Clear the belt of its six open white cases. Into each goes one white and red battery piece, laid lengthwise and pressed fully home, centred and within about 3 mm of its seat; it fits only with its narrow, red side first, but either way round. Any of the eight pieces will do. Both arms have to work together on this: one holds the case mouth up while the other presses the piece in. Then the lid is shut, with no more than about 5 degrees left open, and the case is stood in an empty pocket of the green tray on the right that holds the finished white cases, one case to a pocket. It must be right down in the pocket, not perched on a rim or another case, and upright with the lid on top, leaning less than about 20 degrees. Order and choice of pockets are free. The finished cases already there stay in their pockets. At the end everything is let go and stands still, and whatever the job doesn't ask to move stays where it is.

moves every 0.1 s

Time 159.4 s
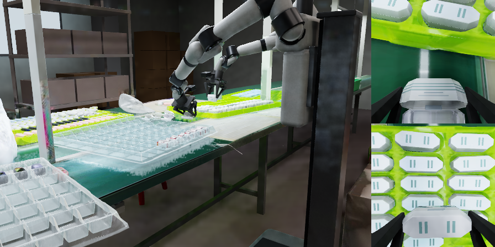C512 R533556685475594478433500574064e625477668 L503573652539576551579500439064e522486562

R503505554 L501509499
R503509546499501500490
R501514529 L500499502501501501515
R500518517 L500499501500501501515
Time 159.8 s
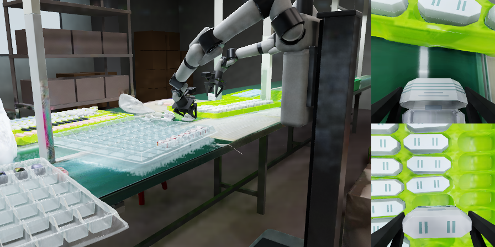C512 R534557707473594479436499577064e618481667 L504576652540576551579500439065e522488562

R499514504 L500488501500500500514
R498507498 L498477500
R500502499 L498465498500500501500
L493462491498499503500
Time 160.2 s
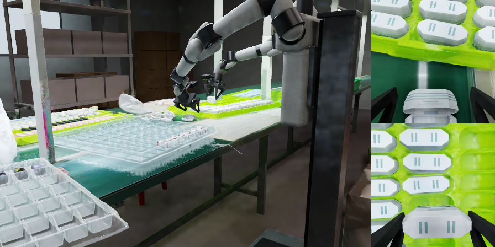C512 R534561707474594478436500576064e616484667 L506567653541575551578499438077e521482559

L494474469493498507465
L495484452489498510465
L496494436485497511477
L494496432485496512500
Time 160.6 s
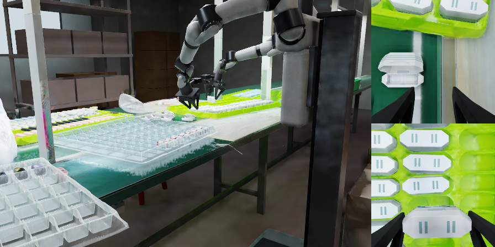C512 R534560707474594478435500576064e616484667 L508563634531587538579498439040e520468548

L495495432485496513500
L497495432485496513500
L497495432485497513500
L498495433485497513500
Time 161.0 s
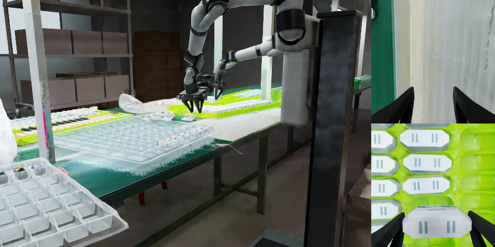C512 R534561707474594478435500576064e616484667 L509563607516597518581498442041e523455537

L498495433485497513500
L499495433485497513500
L498496434485497513500
L498497436486497512500
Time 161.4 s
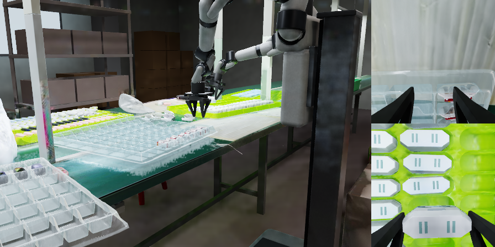C512 R534561707474594478435500576064e616484667 L511563580500600497584498445041e528447530

L499500450489498510500e506497481
L499504461491498508500e501504484
L499510478496499504500
L501516488498500502500
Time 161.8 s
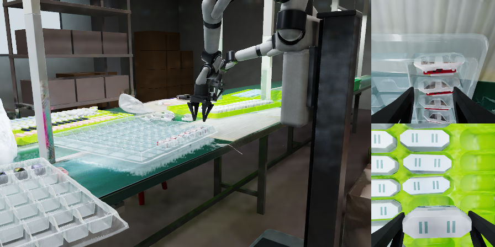C512 R534561707474594478435500576064e616484667 L511565568491599487584500446041e529447526

L500511493
L500505494
L498500496
L498500497
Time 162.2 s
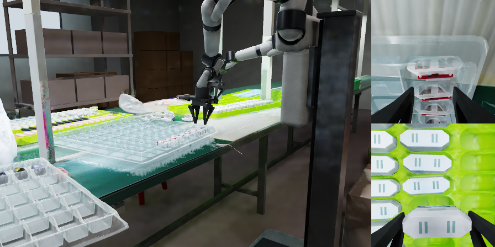C512 R534561707474594478435500576064e616484667 L511567567492599487584500447041e528449526

L498500497
L499500497
L499500498
hold
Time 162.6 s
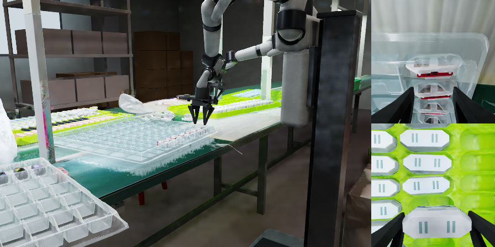C512 R534561707474594478435500576064e616484667 L511568566491599486585500447041e528449526

hold
hold
R501503497500500500506 L500503500500501500508
R502506495500499500500 L500506500500502500508
R503510496 L501509500500501499505
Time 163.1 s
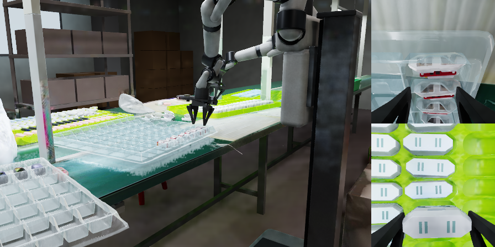C512 R533562706474594477434500575064e616484667 L510568566490598486584501446048e527450527

R504513500 L503510499
R504509502 L503508501500500499506e496510496
R502503502 L502505503501501499506e497509494
L502504502
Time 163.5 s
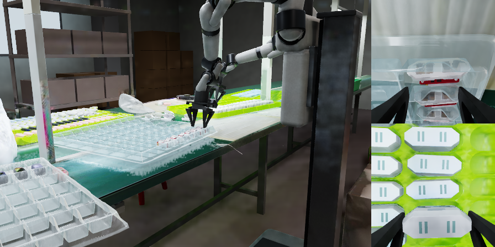C512 R534565705474594476434501575065e616486666 L510571566489598486583501445052e526453527

R500499502 L503507498
R501499503 L503508500
R500499503 L503508502
L501505502
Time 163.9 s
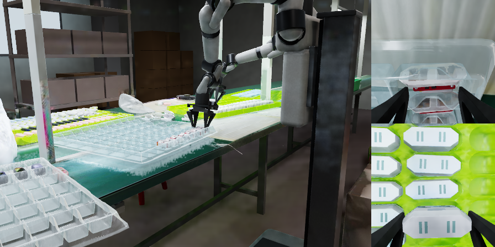C512 R534564705474594477434500575065e616486666 L511573566491599486584500445053e525454526

L500503501
L500501501500500500495
L500501501500500500495
hold
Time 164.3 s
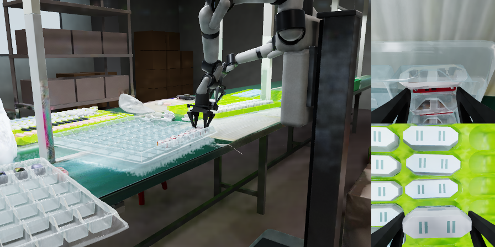C512 R534565706474594477434500575065e616486666 L511574566491599486584500445048e525455527

hold
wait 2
L502500504
L504500507
L506500509
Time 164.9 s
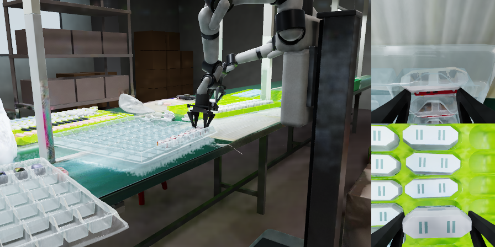C512 R534565706474594477434500575065e616486666 L511574567490598486584500445048e525455527

L507500509e497506500
L505500506e498505498
L506500503
L505500499
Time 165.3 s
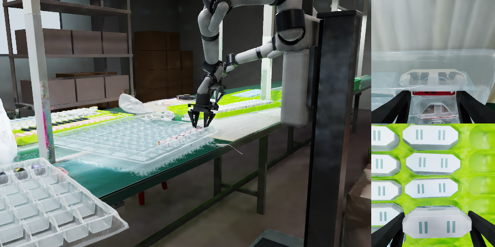C512 R534565706474594477434500575065e616486666 L511574569489598486584502445048e524457528

L505500499
L505500500500500498506
L505500499500500498506
L503500500500500499505
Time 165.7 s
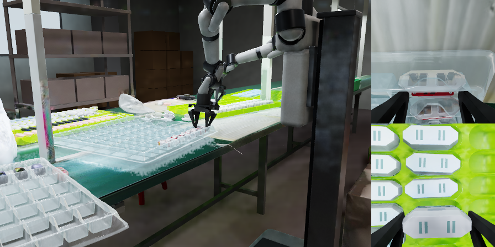C512 R534565706474594477434500575065e616486666 L512574569490598486584501445052e524457528

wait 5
L499500497
L497500495
L496500494
L495499494
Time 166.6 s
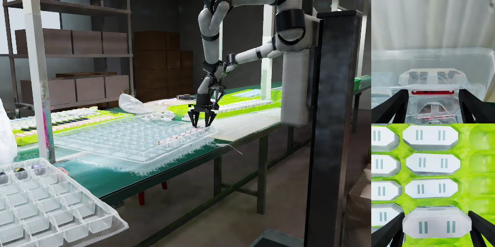C512 R534565706474594477434500575065e616486666 L512574568491599486584500445053e524457526

L495499492
L494499491
L495499494
L496500497
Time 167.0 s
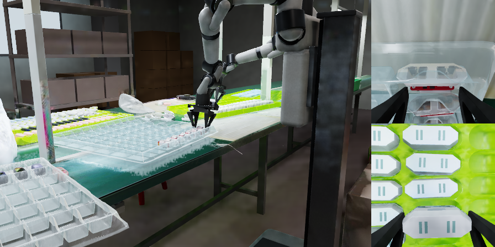C512 R534565706474594477434500575065e616486666 L511574567491599486584500445053e525456525

L497500498500500500495
L498500498500500500495
L497499498500500501492
L497499498500500501492
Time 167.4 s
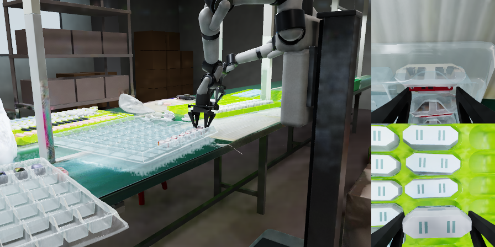C512 R534565706474594477434500575065e616486666 L512574566492599486584499445047e525456525

L497499499500500501492
L497499499500500501492
L498500500500500501492
L498500500500500501492
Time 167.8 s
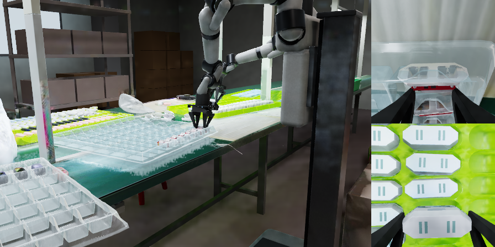C512 R534565706474594477434500575065e616486666 L511574566491599486584500445039e525456525

L498500500500500500495
L499500500500500500495
L500500500500500500506
hold
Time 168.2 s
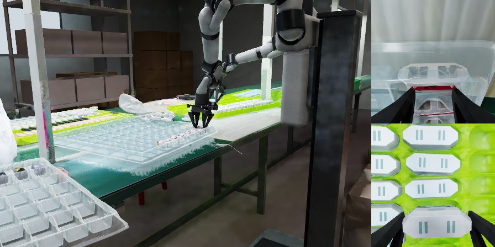C512 R534565706474594477434500575065e616486666 L511574566491599486584500445039e525455525

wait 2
R500504500500499500490 L501497500500500500490
R500507501 L501493500
R500509501 L500480500
R501511500 L501469501
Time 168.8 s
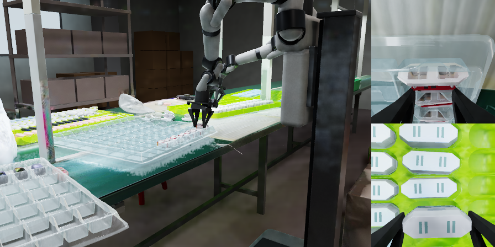C512 R534567706474594477433500574064e615487666 L511569566491599486584500445039e526452524

R501512499 L502471513500508500490
R500511499 L504479523500515500490
R500511499 L511491533500522499490
R500511499 L515497542500527499490
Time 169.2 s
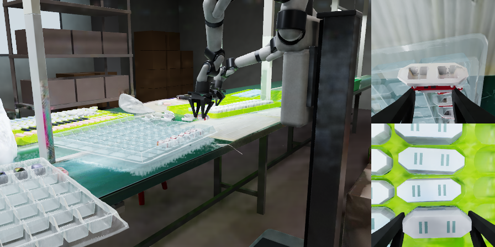C512 R534571706474594477433500574064e614489666 L512562575487598489570501429039e529447526

R501508499 L515500543500528499490e495503522
R500503499 L515501541500527499490e495504521
R501502499500500499514 L512507534500520499490
R501502499500500500508 L513514527499516499490
